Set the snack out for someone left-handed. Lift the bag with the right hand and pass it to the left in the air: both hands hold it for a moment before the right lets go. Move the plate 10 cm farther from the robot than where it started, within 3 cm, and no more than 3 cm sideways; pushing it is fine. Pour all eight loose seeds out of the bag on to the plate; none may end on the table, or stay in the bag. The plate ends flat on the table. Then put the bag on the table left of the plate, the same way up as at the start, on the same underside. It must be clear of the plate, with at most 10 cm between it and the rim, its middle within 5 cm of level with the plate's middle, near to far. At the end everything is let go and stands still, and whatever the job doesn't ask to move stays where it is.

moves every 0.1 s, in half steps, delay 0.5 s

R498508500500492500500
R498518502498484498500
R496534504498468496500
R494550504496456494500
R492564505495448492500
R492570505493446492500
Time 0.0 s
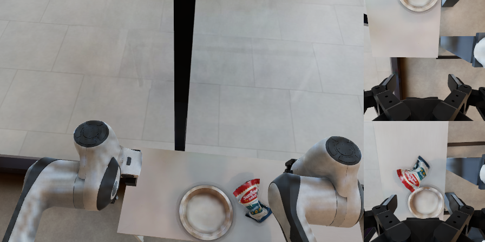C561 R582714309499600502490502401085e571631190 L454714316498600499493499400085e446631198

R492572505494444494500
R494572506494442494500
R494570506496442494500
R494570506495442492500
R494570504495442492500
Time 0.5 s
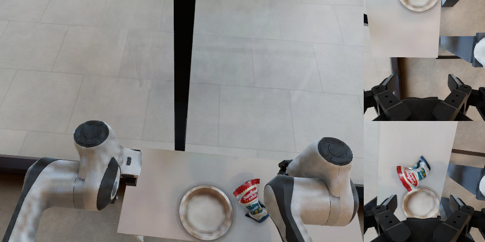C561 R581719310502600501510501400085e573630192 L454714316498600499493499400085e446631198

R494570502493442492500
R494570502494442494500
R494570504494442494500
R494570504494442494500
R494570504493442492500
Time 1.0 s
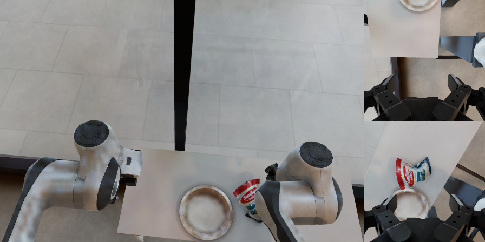C561 R580729312506600500542498409085e576627198 L454714316498600499493499400085e446631198

R492570503493442492500
R492570503493442492500
R492570503494442494500
R492570503494442494500
R492570503494442494500
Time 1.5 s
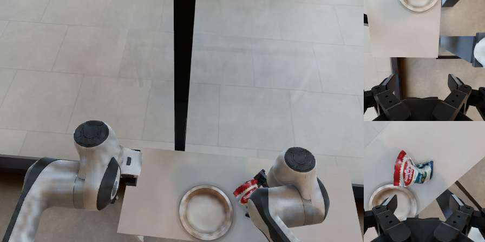C561 R578740313510600501570494429085e577625206 L454714316498600499493499400085e446631198

R492572503493442492500
R492572503493442492500
R492572503494442494500
R492572503492442495500
R494570502492444495500
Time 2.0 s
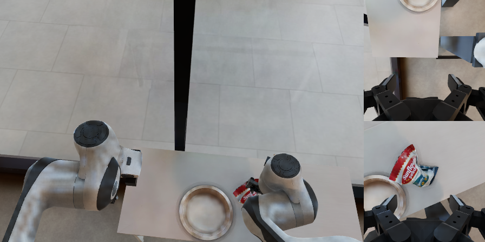C561 R577750314514599502589489457085e578623215 L454714316498600499493499400085e446631198

R492570503493444492500
R492572503494442494500
R492570501494444494500
R494566498492450495500
R498556498494458496500
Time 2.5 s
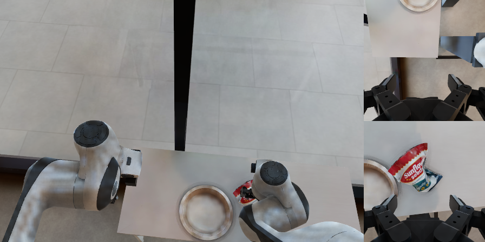C561 R576760316517598505598484490085e577622226 L454714316498600499493499400085e446631198

R500548500494464496500
R504540504496470496500
R507534508496474496500
R507532508496476496500
R507528508498482498500
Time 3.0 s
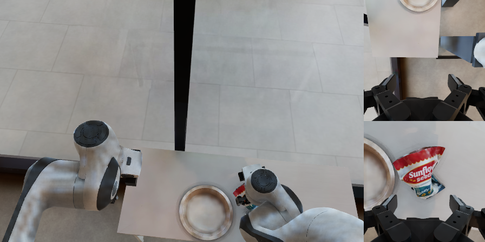C561 R574770317519598509595480522085e575623237 L454714316498600499493499400085e446631198

R507528508498482498500
R506530506498480498500
R506526506498484498500
R504522504498490500500
R504516504
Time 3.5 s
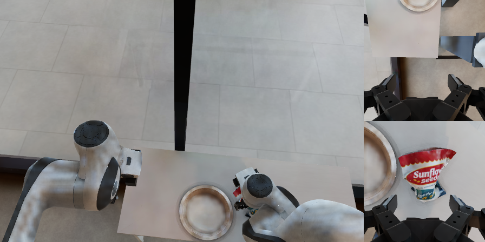C561 R573775317519598510590479538085e574624244 L454714316498600499493499400085e446631198

R504512504
R506510504
R506510504
R506510502
R504508502
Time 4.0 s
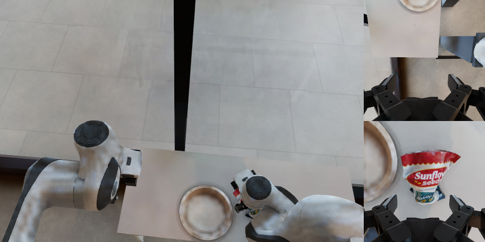C561 R573778317519598511586478545085e574625248 L454714316498600499493499400085e446631198

R502506500
hold
hold
hold
hold
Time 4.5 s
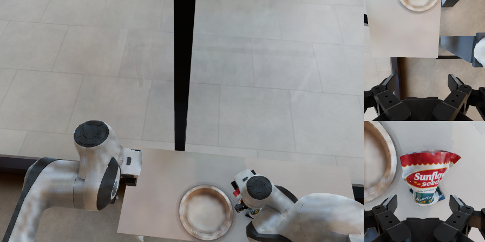C561 R573779317519598511586478546085e574626249 L454714316498600499493499400085e446631198

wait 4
R502514502
R506530506
R509550509
R511568511498502500500
R511580513
R509586517
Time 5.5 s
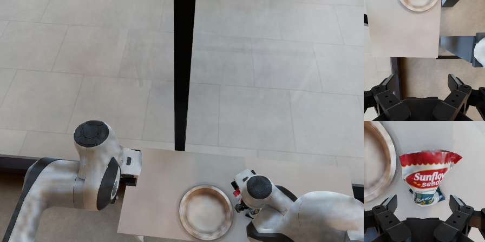C561 R574780318519598511586479547085e574626251 L454714316498600499493499400085e446631198

R505580518
R501570518498502500500
R495550516
R493532515
R491518513
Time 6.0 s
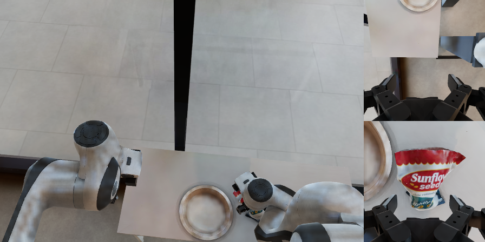C561 R576786318519598512584478549085e575630260 L454714316498600499493499400085e446631198

R491508509
R490504507502504500460
R490504505502504500460
R492504505502504500460
R494504502502502500460
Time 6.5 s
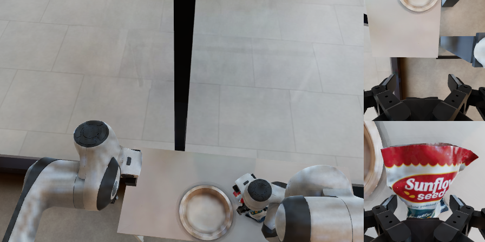C561 R578796319518598510584479550085e573636272 L454714316498600499493499400085e446631198

R496504502500502500460
R498506496498502500460
R500504496498500500460
R500504498498500500460
R500504498
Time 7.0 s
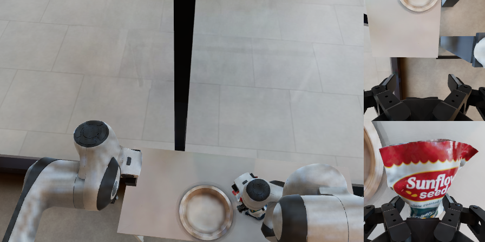C561 R577796321518598511585479549061e572637273 L454714316498600499493499400085e446631198

R500504498
R500504498
R500504496
R496480496498508498490
R494456496498514498490
R488426497500524498490
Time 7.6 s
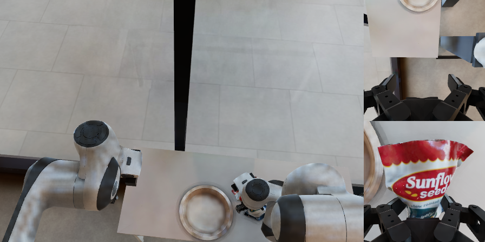C561 R577796321518598511585478548059e572637273 L454714316498600499493499400085e446631198

R485398493502530498490
R491386491504530498490
R481384491504536498490
R471392490504542498490
R453414492504546500490
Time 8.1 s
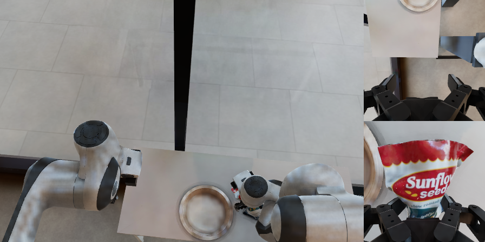C561 R576796322519598509588479544059e572636271 L454714316498600499493499400085e446631198

R441436495504548502490
R431454495506552502490
R426468502504554502490
R423472510504554502490
R421474516504556502490
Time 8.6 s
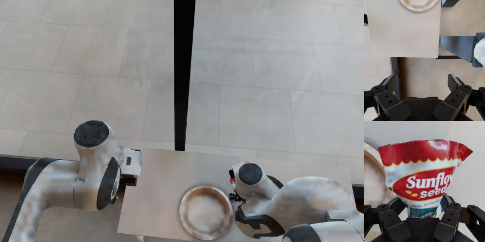C561 R569783323519598504595480522059e571629259 L454714316498600499493499400085e446631198

R421478520504556504490 L498512504499500492500
R421482520504556504490 L499522508501500484500
R421484520504556504490 L497544518500498468500
R419486520502556502490 L496564524500500454500
R419484522502556502490 L496578528500500446500
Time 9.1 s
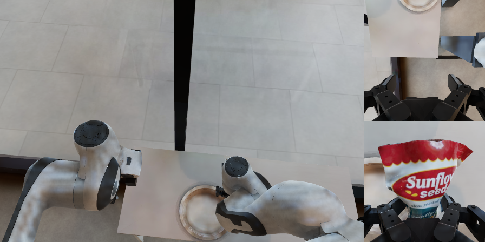C561 R555779323516599499598484492059e568628255 L454714316498600499493499400085e446631198

R417484522502558502490 L496584530500500444500
R418484524502558504490 L500586532500500444500
R417484522502558504490 L501584534500502444500
R419482522502556504490 L501584536500502446500
R418482524502556504490 L499584536500500446500
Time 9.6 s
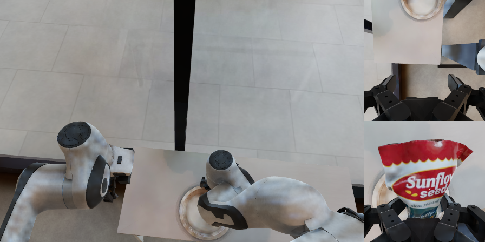C561 R539779325510599496591489460059e564629258 L453718318513599500494501400085e444630200

R418482524502556504490 L495582540500500448500
R418480524502556504490 L491580543502500448500
R418480524502556504490 L489582545500502450500
R416480525502556504490 L489584545500504448500
R416480525502556504490 L491588545498504450500
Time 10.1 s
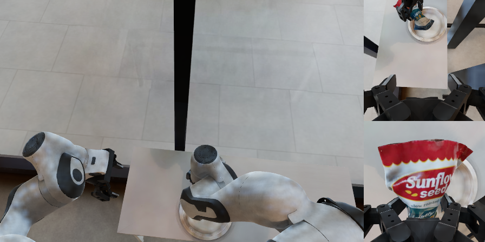C561 R525779327505600494575493434059e559632261 L452730322544590501496503400085e438626211

R414480527504556504490 L490594547500504450500
R414480527504556504490 L498606548500504452500
R416480529504556506490 L504614546500506452500
R440480527504542504490 L501596534499506466500
R454480528504534504490 L514586525498506476500
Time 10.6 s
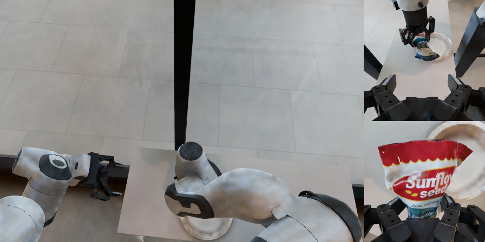C561 R507779330498600495546496411059e554635265 L453743327576565504501505400085e437624239

R466478529506528502490 L526568520501504484500
R472478528506526502490 L533548517503502488500
R474476526506522502490 L533536513503502488500
R478476524506520502490 L529528510503500490500
R486476523506516502490 L519522509503500492500
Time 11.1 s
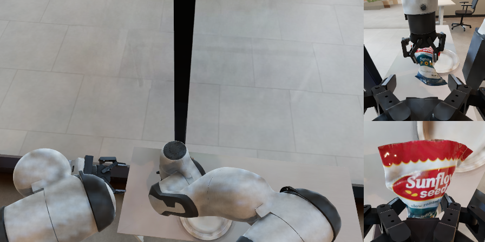C561 R492780331494600495518497402059e549638267 L454757332591541504503505400085e445634276

R488476523506514502490 L515518507503500492500
R490474521506512502490 L513516507504500494500
R490474521506512502490 L515516507504500494500
R490474521506510500490 L514516505504500494500
R490474521506510500490 L516518505
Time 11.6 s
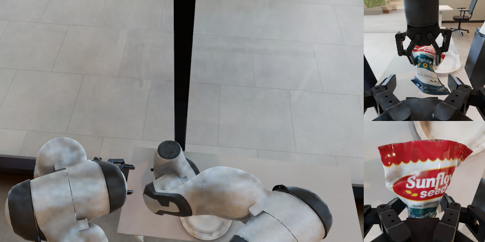C561 R487780332492600496506497400059e546640268 L460766334593537503501504400085e447642287

R490474521506510500490 L514518505
R494474521506508500490 L510514505
R498474520506506500490 L506512504
R500474520506506500490 L502510504
R501474518506506500490 L500508504
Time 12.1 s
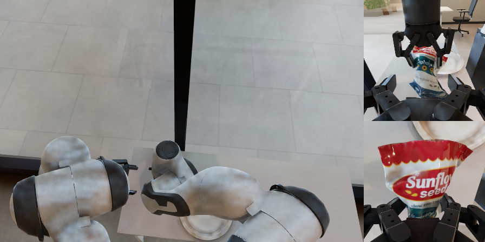C561 R485780333491600497501497400059e545640269 L463768335593536503501504400085e448643289

R501474518506504500490 L500508504
R501474516506504500490 L500508504
R503478508 L500508504
R504482502 L500506502
R506488498
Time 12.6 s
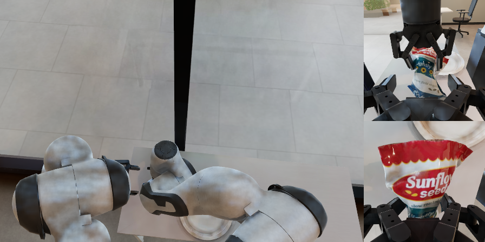C561 R484780333491600497498497400059e545641269 L464769335594535502501504400085e448644290

R508494495
R510500493
R509504491 L500496502
R507504491
R506502496
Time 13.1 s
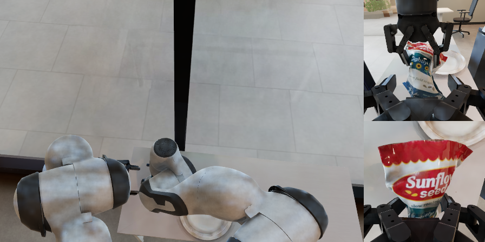C561 R483777336491600500496499400059e545640268 L464770335594534503501505400085e448645291

hold
hold
hold
hold
hold
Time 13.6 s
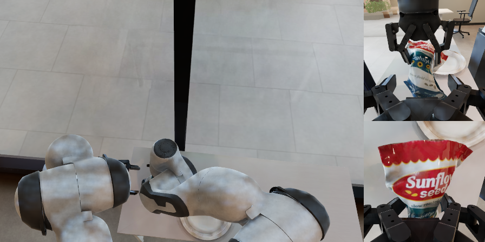C561 R483777336491600500496500400059e545639267 L464770335594534503501505400085e448646291

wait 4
L522506498500498502500
L542512499
L556518500502498504500
L558524498502498506500
L552524496503498508500
L542522495503498508500
L526516494505498508500
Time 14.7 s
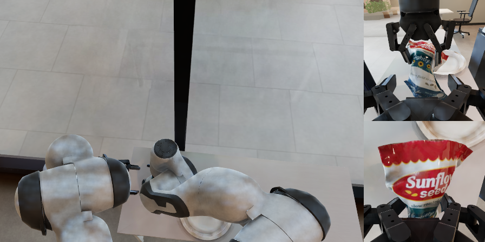C561 R484777335491600500496500400059e545639267 L465770336594533503502505400085e448646291

L520514494505498508500
L518512495505498508500
L520512494505500508500
L522514494505500508500
L524514494505500508500
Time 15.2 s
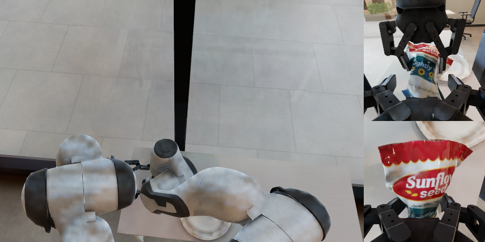C561 R484777336492600500496500400059e545639267 L474773336595532504503505400085e451646292

L520514494503500508500
L515512493503500508500
L510510493503500508500
L506510494503500508460
L504508496503500508460
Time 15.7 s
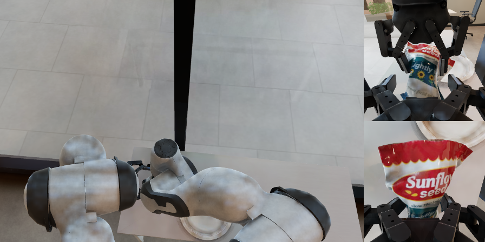C561 R484777336492600500496500400059e545639267 L477774336594533505504506400085e452646292

L504508496503500508460
L504506496502500506460
L504502496502500504460
R494500498 L502500498502500502460
R492498499 L502500498500500502460
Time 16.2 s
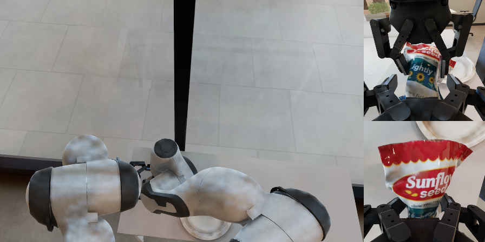C561 R484777336492600500496500400059e545639267 L479774336594533505504506400077e453646291

R492498499 L502500498500500500460
R492498499 L502500498500500500460
R494498500
R494498500
R494498500
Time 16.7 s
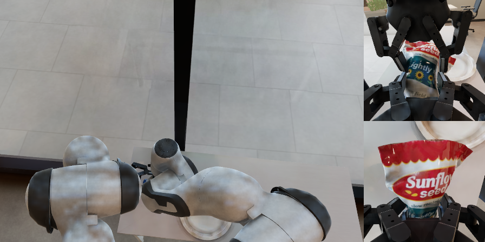C561 R485777336492600500496500400059e545639267 L479775336593536506504508400051e454645290

R494498500
R494498500
R494498500
R494498500
R494498500
R494498500
R494498500
R494498500
R494498500
R494498500
R494498500
R494498500
R494498500
R494498502 L504500500
R496498502500500502526 L504500500
R496498502500500502526 L504500500
R498500502500500502526 L504500500
R500500500500500502518 L504500502
R508504497498500500509 L500500504500502500460
R524508498 L492500505500500500466
